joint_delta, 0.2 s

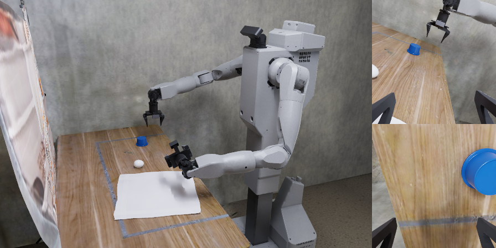R joints -39 -61 48 85 19 -21 83, 581 -451 123, 0 0 -100, 100 -9 0, 89. L joints 20 22 -18 -73 30 17 80, 599 82 158, 0 -100 1, -93 1 36, 89. Torso joints -187. Base. Head 0 50. Camera 1073 1629 904, -31 -89 -34, -94 33 0

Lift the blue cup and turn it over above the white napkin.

B509503500
